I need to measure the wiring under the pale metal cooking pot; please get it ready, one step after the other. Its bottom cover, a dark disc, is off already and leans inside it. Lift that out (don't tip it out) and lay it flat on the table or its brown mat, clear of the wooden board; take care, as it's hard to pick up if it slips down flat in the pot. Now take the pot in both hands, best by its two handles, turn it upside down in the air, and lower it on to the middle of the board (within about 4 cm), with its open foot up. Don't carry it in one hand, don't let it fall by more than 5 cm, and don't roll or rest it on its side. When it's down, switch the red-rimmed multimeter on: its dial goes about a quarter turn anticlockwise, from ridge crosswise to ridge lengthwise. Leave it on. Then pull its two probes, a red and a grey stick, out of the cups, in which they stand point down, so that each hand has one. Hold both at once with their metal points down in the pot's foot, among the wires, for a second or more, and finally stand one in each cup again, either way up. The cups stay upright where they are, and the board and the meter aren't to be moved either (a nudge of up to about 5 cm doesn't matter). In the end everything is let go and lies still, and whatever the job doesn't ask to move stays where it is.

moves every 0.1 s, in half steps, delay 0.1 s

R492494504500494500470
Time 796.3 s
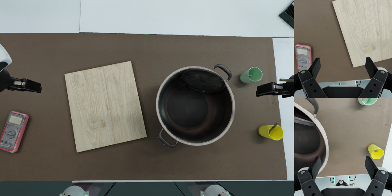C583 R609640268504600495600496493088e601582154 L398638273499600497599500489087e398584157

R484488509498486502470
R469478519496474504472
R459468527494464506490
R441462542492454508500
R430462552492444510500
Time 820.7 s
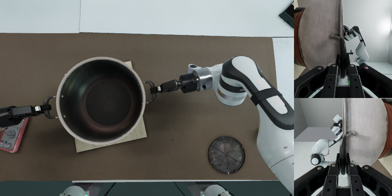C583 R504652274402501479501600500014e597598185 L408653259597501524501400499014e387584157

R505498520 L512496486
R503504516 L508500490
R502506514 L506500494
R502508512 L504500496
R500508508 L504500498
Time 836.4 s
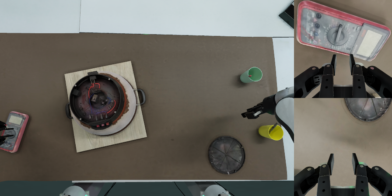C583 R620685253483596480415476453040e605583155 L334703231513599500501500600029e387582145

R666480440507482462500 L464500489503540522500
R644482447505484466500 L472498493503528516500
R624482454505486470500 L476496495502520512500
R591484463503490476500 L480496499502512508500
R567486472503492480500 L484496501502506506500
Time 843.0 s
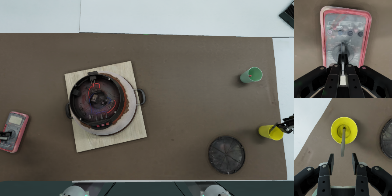C583 R654681242512598484419500442040e607581144 L327709230500600501402500521007e387582146

L502510496
L502510496
L502510496
L502510496
R502514498 L502504496
R504528496 L502496496
R508544494 L502492496496498498514
R508558492 L502488496496498498507
R508558494 L508458498496500498532
R506550494 L514428500498502496524
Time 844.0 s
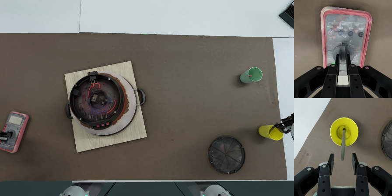C583 R655686241512598482418499442040e607581145 L328709229500600500402500521015e387582146

R504534496502500500460 L558406506500516488524
R502520498502500500460 L600394508503528480512
R498492504504500500462 L644394511509540470500
R494470508504498500479 L670398510513548466500
R489432518504498500492 L680402510515552463500
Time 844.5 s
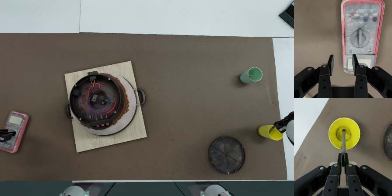C583 R656689241512598482418499442008e607581147 L344695233514599500407513535040e390581138

R481398523504498500492 L682406508517554463500
R473382525504498500492 L682410506519554463500
R467378523 L680410504521554463500
R469402515 L678410504525554463500
R472428511 L676410504527552463500
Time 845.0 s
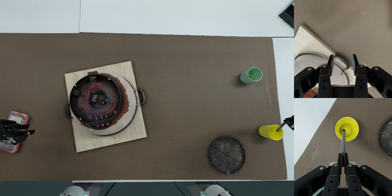C583 R654671245513598482419501442008e607581146 L378681237538593502428528564040e392581129

R476460505 L676410504529550463500
R478482501 L674408502531550463500
R480492499 L674408502535548463500
R480496499 L674408500537548465500
R480496499 L674408500539546465500
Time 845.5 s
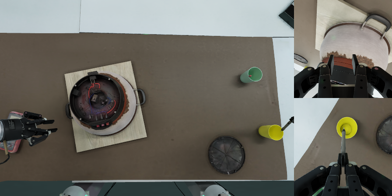C583 R654666246514598483419501442008e606581145 L408669241558582505454528584040e391581125

R480496499 L674408498539544465500
R480496499 L668410500541540465500
R484496497 L660412502543538466500
R488496496 L638424503541530473500
R492498494 L620432502537526477500
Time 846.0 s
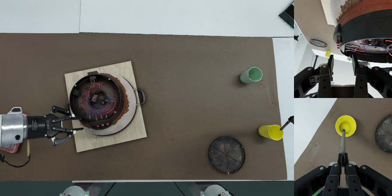C583 R652666247513598483419500441008e606581145 L444653244578563505484512598040e390582124

R496500496 L586446501529520481500
R498504496 L562456500521514485500
R498506496 L534470499516510491500
R500504498 L518480499510506496500
L510484500508504498500
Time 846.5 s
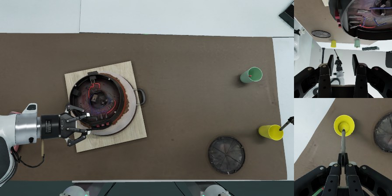C583 R651666246512598483419500442008e606581144 L455648244583556505492503600040e389582125

L508486500508504498500
L508486500508504498500
L508486500506504498500
L508488498
L504490498
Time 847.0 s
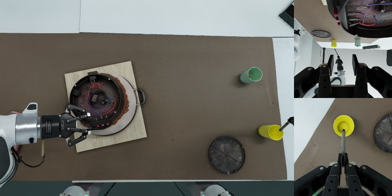C583 R651666246512598483419500442008e606581144 L456647244583555505493500600040e389582125

L502494498
L498496498
L498498498
L498498498
hold
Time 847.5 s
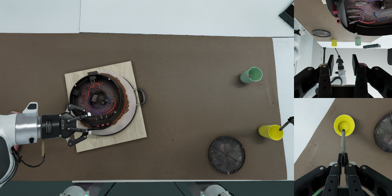C583 R651666246512598484419500442008e606581144 L456646244584555505494500600040e389582125

hold
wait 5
R488500502500496504492 L518502499
R478498505500492506492 L538506501
R456496508500482512492 L574512507
R440494510501474518492 L602522512
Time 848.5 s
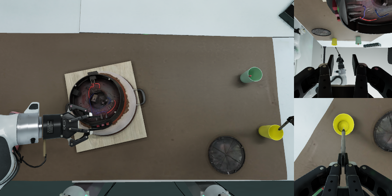C583 R650666247511598484419499441008e606581143 L459645244584554506494499600040e389582126

R420490513501466522492 L635534517
R406486511501460526492 L657544525496498504500
R388482512503452532492 L669546530494498506500
R374480514505446534492 L675544538494498504500
R365478517507442538492 L678542542494500504500
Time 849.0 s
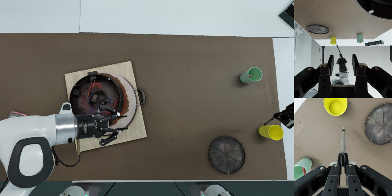C583 R631664251496599489437489423008e605580143 L488649245584554507494497600040e395581134

R359476519509440538492 L680542544494498502500
R357478519513438538492 L682542546492498502500
R357476521517438537492 L684540546492498502500
R365478521519440535492 L686540546494498502500
R375480520521444533492 L688538547494498500500
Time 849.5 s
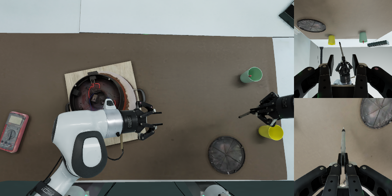C583 R602661255475597493473486405008e604580142 L520655249583555506495497600040e408583149

R393482518521452527492 L690540547494498498500
R405486519521458525492 L690540547494498498500
R420490515519464519492 L686542548494496500500
R432492512517470517492 L680542546494498500500
R450494510512476514492 L660538544494498500500
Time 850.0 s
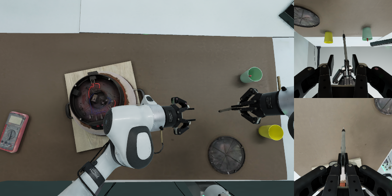C583 R584658258462592496498495400008e603580142 L553659252583555506495497600040e425592164

R464496509510482510492 L638536543
R478498507506486506492 L603530540
R486500504504490504492 L577526535
R490500504504492504492 L547520530
R492500504504494504492 L525516525
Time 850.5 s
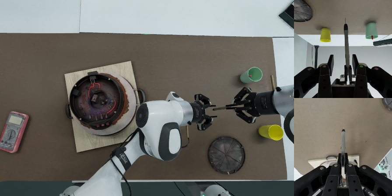C583 R580657259459591497504498400008e603580142 L572663255584554505495498600040e437601173

R494502504504494504492 L513514522
R494502504502494504492 L507516518496496502500
R496502502 L505518516496496504500
R498502504 L505520516496496504500
L504518514
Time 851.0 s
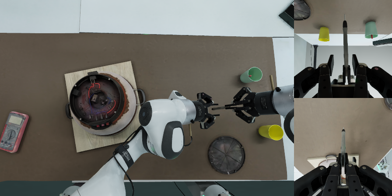C583 R579657259458591497506500400008e603580142 L573663257584555506494499600040e438603174

L504512512
L502506508
hold
hold
L498496498
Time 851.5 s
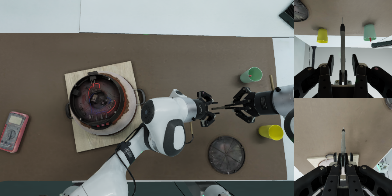C583 R579657259458591497506500400008e603580142 L574665258583555506493499600040e439605175

L496498498
L496498498
L496500496
R502496502 L498500496
R500496502 L498500496
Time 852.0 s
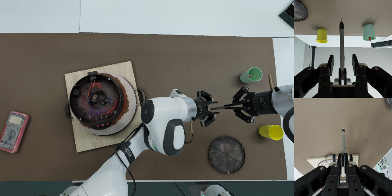C583 R579658259458591497506499400008e603580143 L574665259583555506493499600040e439605175

R500496502 L498500494
R500496502 L498500494
R500496502 L498500496
L498500496
L496500498
L496500498
L496500498
L498500496
L498500496
L498500496
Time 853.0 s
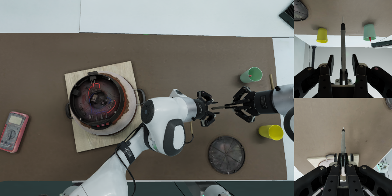C583 R579658259458591497506500400008e603580143 L574665258583555506493500600040e439605175

hold
hold
hold
hold
hold
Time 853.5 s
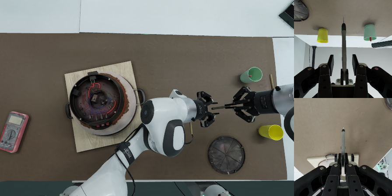C583 R579658259458591497506499400008e603580143 L573664258583555506493500600040e439605175

hold
L514510504500500502500
L526520505500500504500
L542532507498500506500
L558540510496500506500
L565538514498500506500
L565536518
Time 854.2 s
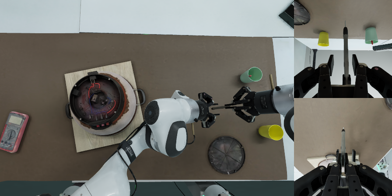C583 R579658259458591497506499400008e603580143 L576668257581559505494499600040e441606176

L551524516498500502460
L539514515498500500460
L526506513498500500461
L520502511498500500476
L520502505498500500488
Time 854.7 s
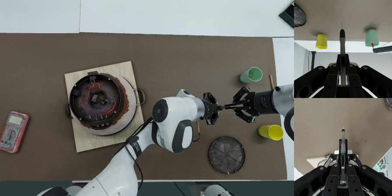C583 R580657259458591496507499400008e603580143 L580671259580560505494499600011e445612177

L520502503498500500489
L520502503500500500489
L516502503
R492500500 L514502502
R490500498 L510502500
